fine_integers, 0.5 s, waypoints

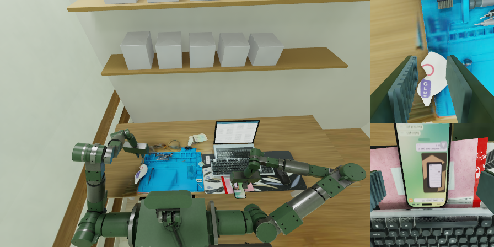R 229 -394 90, 0 1 -100, 0 100 1, 85. L 422 265 127, 1 1 -100, -14 -99 -1, 27. Camera -78 -70 1114, 62 1 -78, -1 -100 -3
22941,-39435,9046,52,31398,160,8535,42205,26547,12674,-31260,2270,-123,2688

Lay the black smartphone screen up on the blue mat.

22752,-40392,2817,-161,31436,145,8560,42205,26547,12674,-31260,2270,-123,2616
